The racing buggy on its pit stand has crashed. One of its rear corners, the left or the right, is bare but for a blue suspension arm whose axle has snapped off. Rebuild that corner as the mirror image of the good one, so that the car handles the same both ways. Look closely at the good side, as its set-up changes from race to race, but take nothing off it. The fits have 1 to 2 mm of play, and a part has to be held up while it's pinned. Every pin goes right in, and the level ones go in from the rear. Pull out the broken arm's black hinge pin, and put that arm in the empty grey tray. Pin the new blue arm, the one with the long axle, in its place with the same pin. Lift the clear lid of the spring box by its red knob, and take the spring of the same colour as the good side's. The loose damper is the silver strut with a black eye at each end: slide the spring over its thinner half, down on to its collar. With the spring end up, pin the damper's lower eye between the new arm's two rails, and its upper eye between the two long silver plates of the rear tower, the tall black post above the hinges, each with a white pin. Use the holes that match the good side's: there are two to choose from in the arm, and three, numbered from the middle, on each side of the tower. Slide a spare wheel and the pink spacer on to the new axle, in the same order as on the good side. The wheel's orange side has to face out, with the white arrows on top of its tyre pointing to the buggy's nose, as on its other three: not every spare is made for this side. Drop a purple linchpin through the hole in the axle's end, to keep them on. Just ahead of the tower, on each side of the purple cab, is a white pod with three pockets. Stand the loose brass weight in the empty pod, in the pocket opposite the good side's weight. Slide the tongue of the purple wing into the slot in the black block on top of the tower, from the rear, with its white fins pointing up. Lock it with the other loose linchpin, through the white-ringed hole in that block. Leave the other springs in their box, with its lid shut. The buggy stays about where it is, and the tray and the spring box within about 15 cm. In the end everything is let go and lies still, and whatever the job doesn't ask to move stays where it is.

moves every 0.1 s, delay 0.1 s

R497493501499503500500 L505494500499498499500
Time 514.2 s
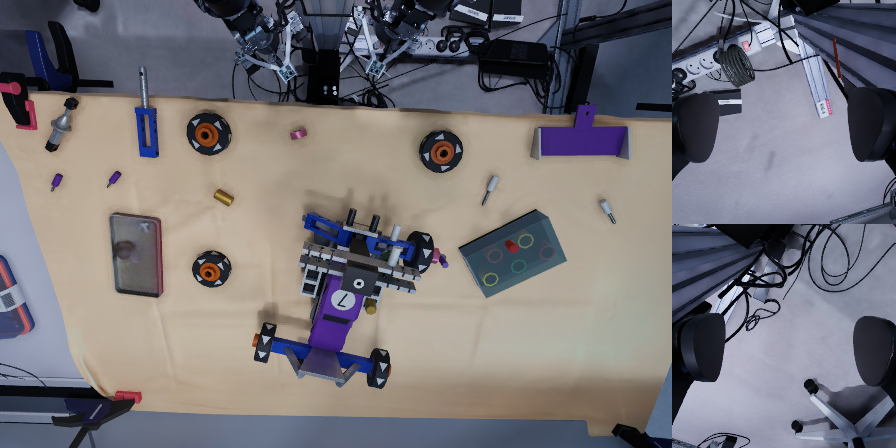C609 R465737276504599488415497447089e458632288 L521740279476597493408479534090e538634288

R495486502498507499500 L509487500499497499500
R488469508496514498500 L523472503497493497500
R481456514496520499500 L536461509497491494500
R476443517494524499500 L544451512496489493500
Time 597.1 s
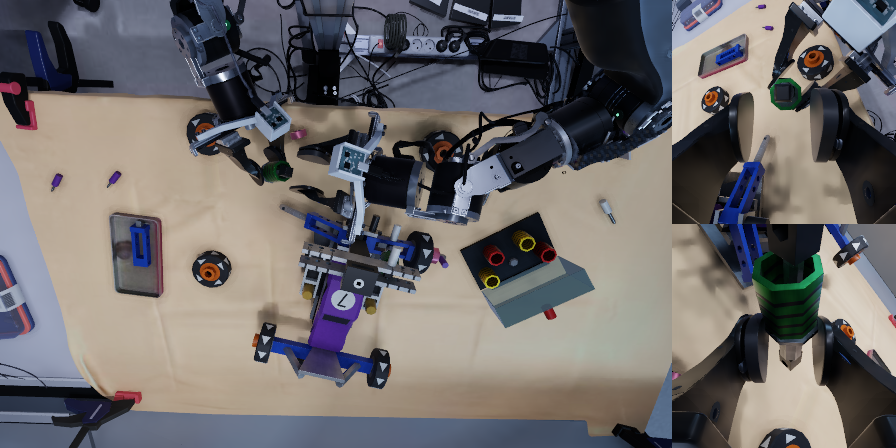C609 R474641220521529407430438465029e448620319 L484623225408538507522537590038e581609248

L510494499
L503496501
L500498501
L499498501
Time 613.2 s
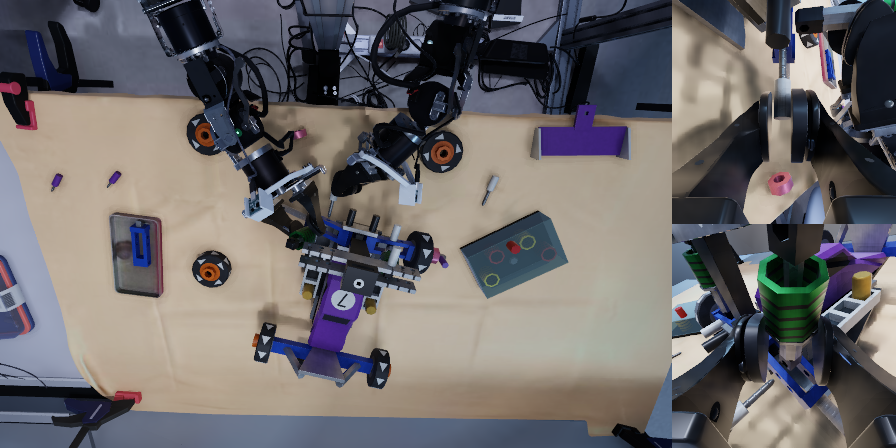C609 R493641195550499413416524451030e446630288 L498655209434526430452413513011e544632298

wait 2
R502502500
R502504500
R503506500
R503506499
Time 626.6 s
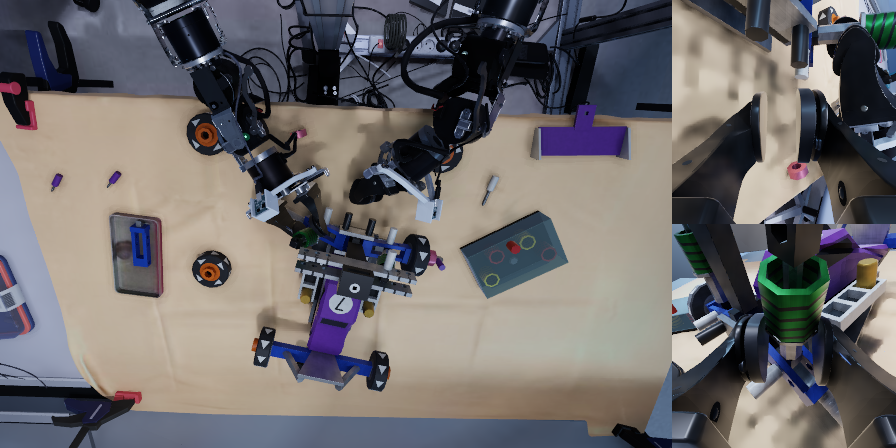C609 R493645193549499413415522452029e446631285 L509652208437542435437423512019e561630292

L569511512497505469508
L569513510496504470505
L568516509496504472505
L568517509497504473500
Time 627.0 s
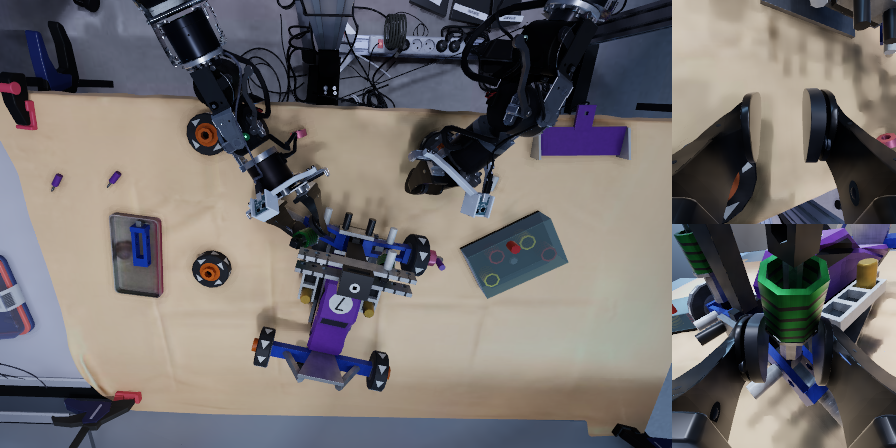C609 R493645193549499413415522452029e446631285 L532655210452558434415451519027e576622295

L568518508499502475500
L566516507499502476500
L555511506500502480500
L547509505501501483500
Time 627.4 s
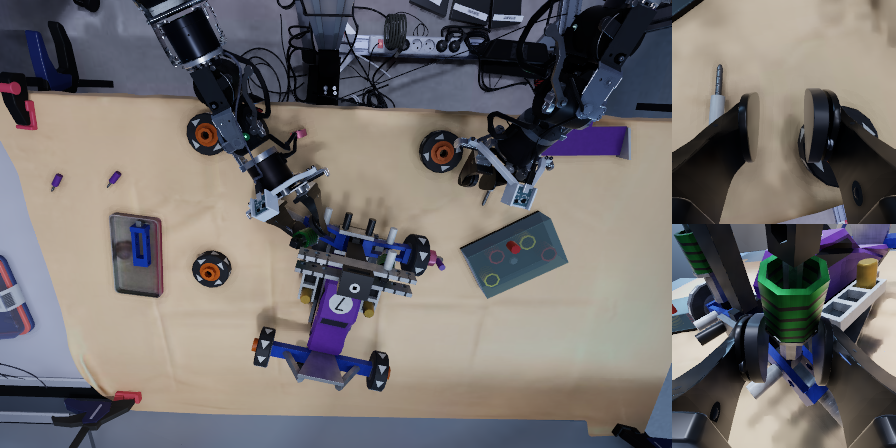C609 R493645193549499413415522452029e446631285 L560661211473567431404486525029e587612298

L531505503501501489500
L521503503501500493500
L510501502500501497500
L505501501
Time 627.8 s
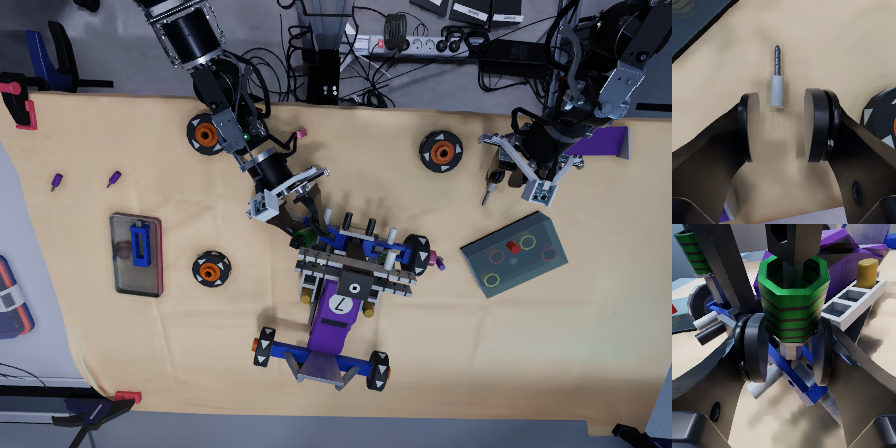C609 R493645193549499413415522452029e446631285 L571662212482570431403499525029e591607298

L502501501
hold
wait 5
L500507498500500500491
L499513496500501500491
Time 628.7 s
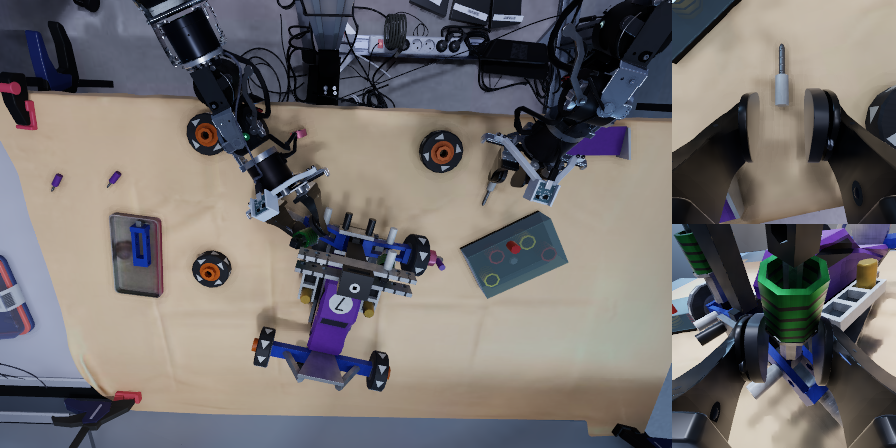C609 R493645193549498413415522452029e446631285 L572662212482570431403500526029e591607298

L498516493500501500494
L496515491
L497513491
L496511492
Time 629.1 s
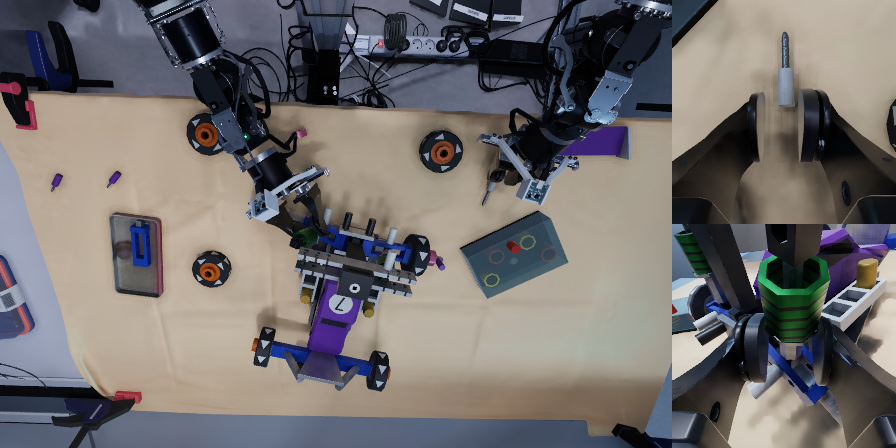C609 R493645193549498413415522452029e446631285 L573668211482572433404501527021e589610296

L497505494499500501479
L497501496499500501479
L498499497499500501490
L498499498499500501490
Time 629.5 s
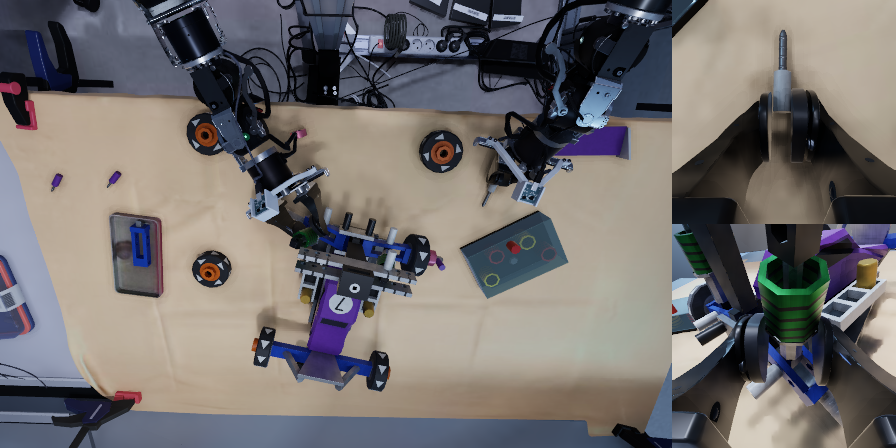C609 R493645193549498413415522452029e446631285 L572671209482572433404501527011e588612295

L498499499499500501490
L498499499
L498500499
hold
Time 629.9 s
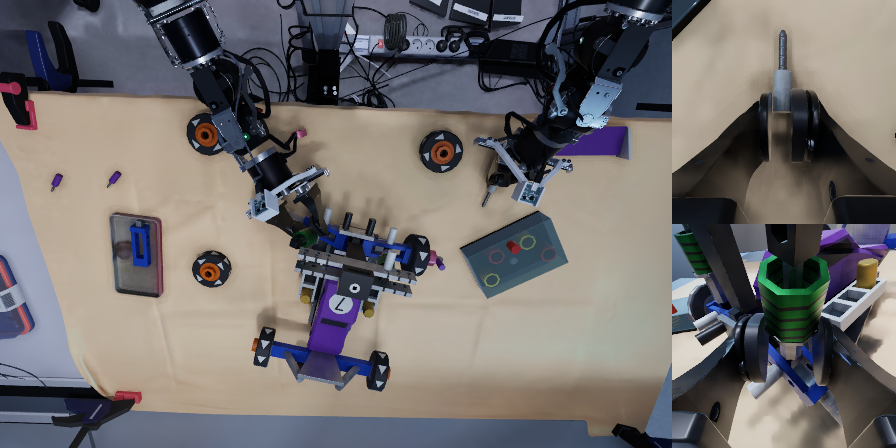C609 R493645193549498413415522452029e446631285 L572671209482571432404501527011e588612295

hold
hold
hold
R501500499502499503490 L499491500
R502499499505499506490 L498483500
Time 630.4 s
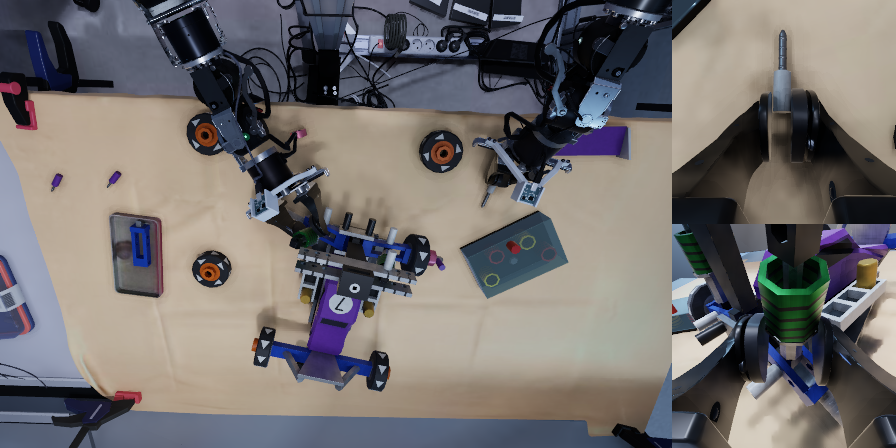C609 R493645193549498413415522452029e446631285 L572671209481571432404501527011e588612295

R505498498506498511490 L486478500501500506490
R506498497506498514490 L478478502503499511490
R507498497505498516490 L460472502503499519490
R508498497504498516490 L448467501504498524490
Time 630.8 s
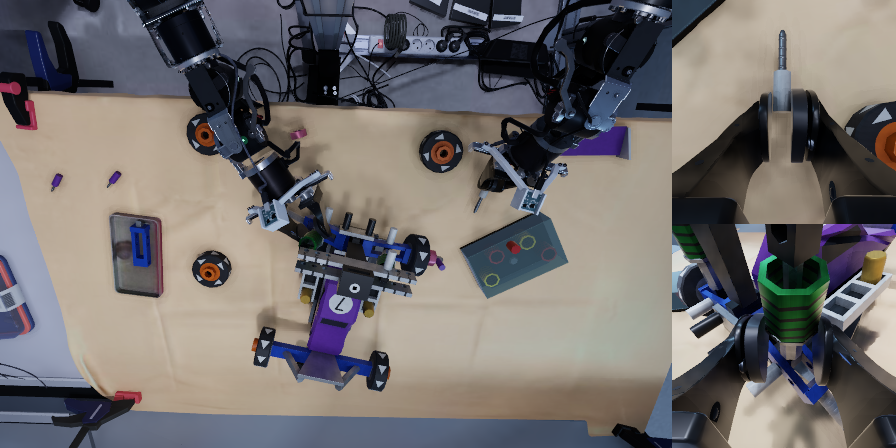C609 R494646192549513414413515452029e445630284 L566664209475570433404491527011e589611295

R508499497503498516490 L440463500504498527490
R508499497503499517490 L437461499503498528490
R507499498503499513490 L437459497503498528490
R505499498503499509490 L436460498503498529490
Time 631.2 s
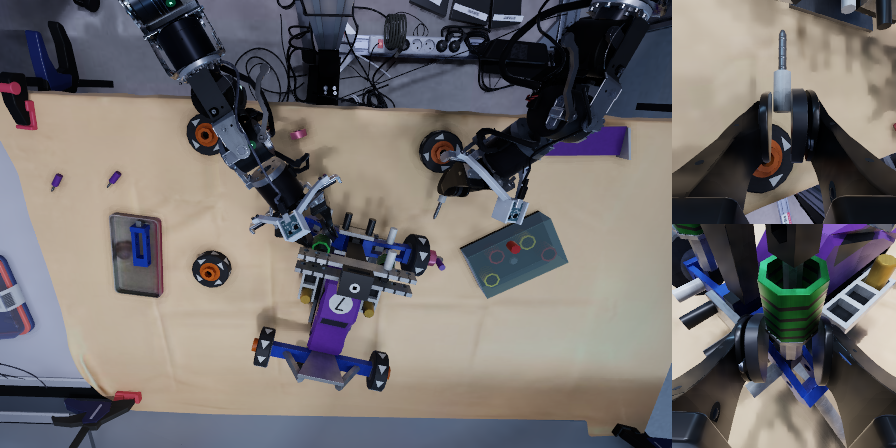C609 R496646191545530416413496451029e444630280 L541650211451561437414452520011e583616294

R503499499501499505490 L434459498503498529490
R502499499 L433460500504499530490
R502499500 L438461500503499528490
L445464499502498525490e443525493
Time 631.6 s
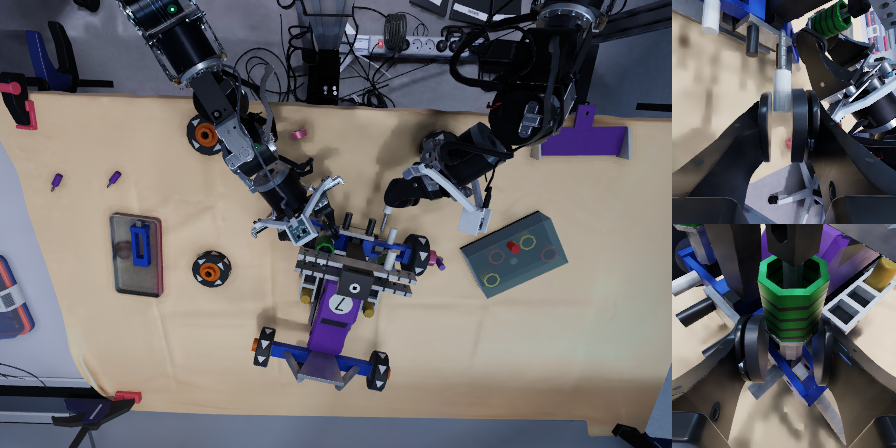C609 R497647191544535417413492451029e445630279 L516635211434543438438423513011e571626290

L456471498501499520490e446520495
L465477497501499516490
L481488491501499509490
L490495488501500504490
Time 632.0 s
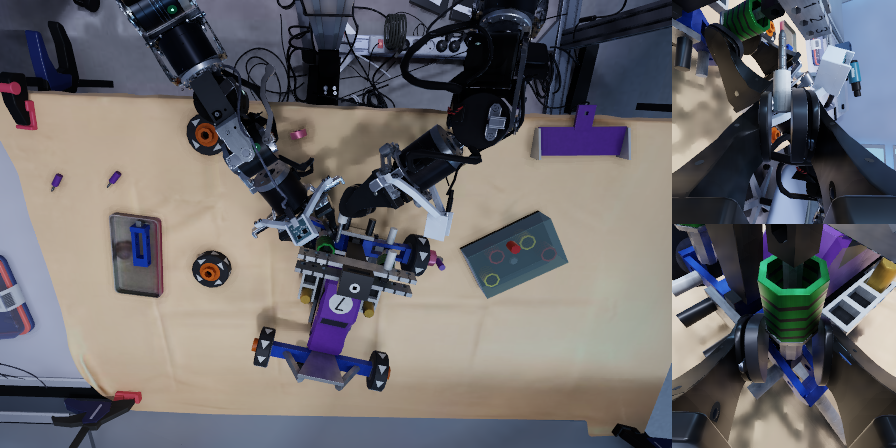C609 R497647191544535417414491451029e445630278 L500626210426527438458410510011e554632288

L497499491e486503491
L498499496e489502497
hold
hold
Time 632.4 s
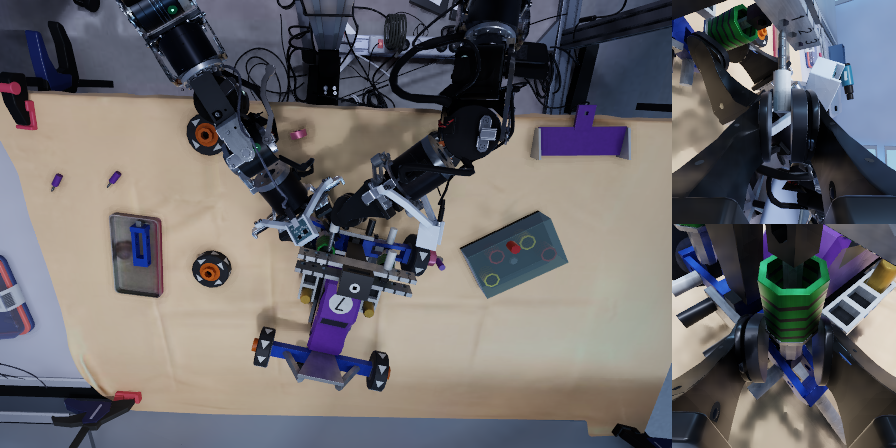C609 R497647191544535417414491451029e445630278 L498625208426526439460409509011e550634285

hold
hold
R498499500501500500490
R496497499502501502490
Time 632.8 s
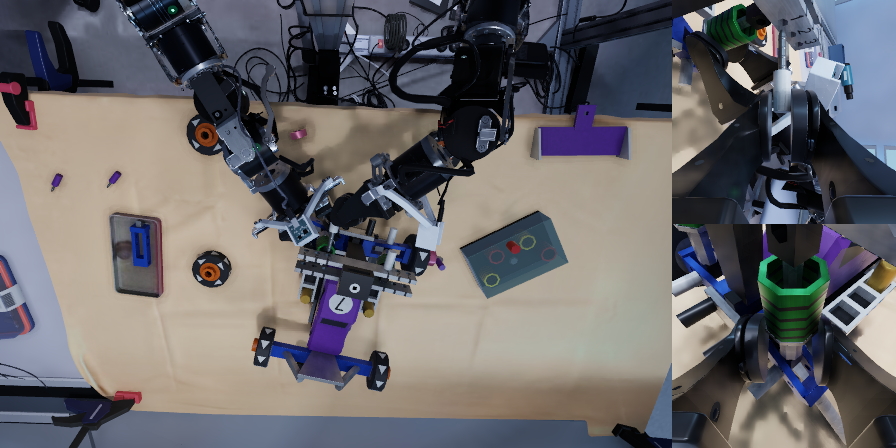C609 R497647191544535417413491451029e445630278 L498625208426526439461409509011e550634285

R496496500501501503490
R497494500500500503490
R497494500
R497494499500500502490
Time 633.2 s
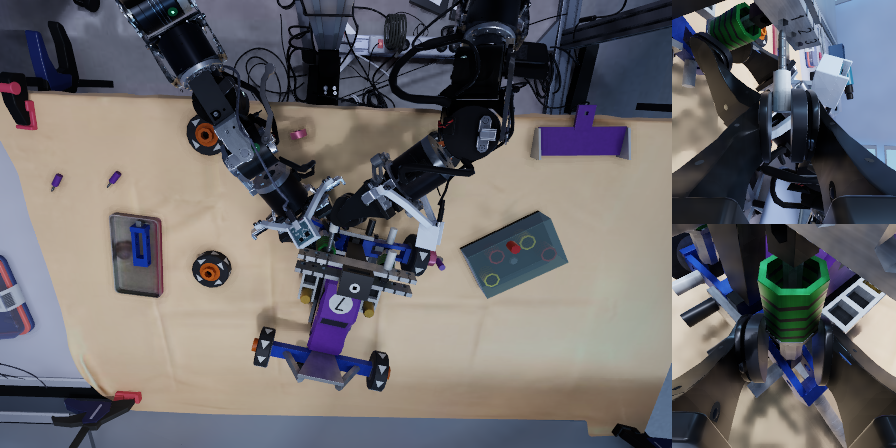C609 R497645192543538418414490450029e445630278 L498625208426526439460409509011e550634285

R497495498
R498495498
R498496499
R498499499
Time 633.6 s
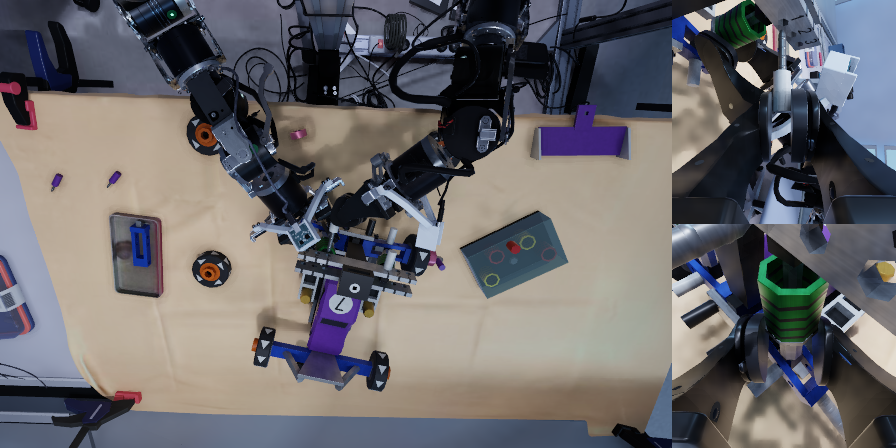C609 R497644192542539418414489450029e444630277 L498625208426526439460409509011e550634285

R498499499
R498499499
R498499499
hold
